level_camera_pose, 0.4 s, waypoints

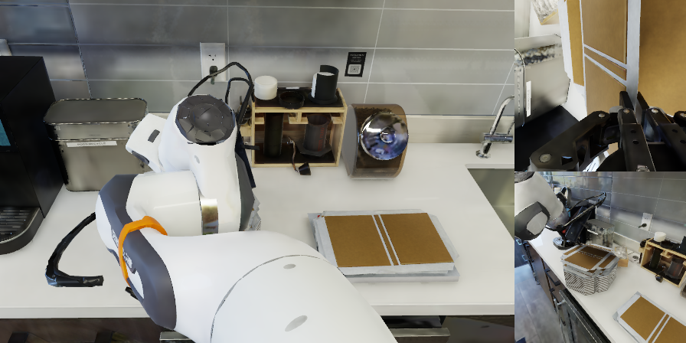R -141 532 622, -25 78 57, 28 62 -73, 8. Camera 777, 1 62 79, 100 -2 0
R465633406475578557528562427008

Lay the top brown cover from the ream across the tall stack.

R469645400476577559529564429001
